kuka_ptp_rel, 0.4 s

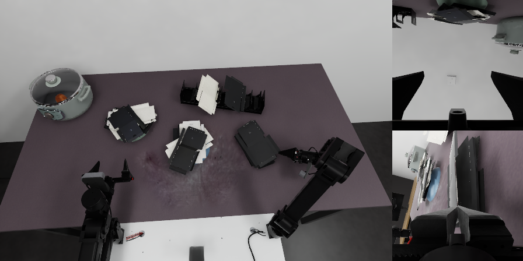R joints -47 125 76 -80 -63 112, 317 -404 62, 39 84 -38, 21 -48 -85, 0. L joints -2 4 9 -10 -1 -5, 243 319 183, 99 0 -14, -1 100 -9, 106. Camera -97 -3 986, 51 -1 -86, -3 -100 -1

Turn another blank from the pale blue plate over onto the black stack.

R: PTP_REL {A1 -0.02, A2 -0.49, A3 -0.67, A4 0.77, A5 -0.13, A6 0.62}
R: GRIP(0.0)
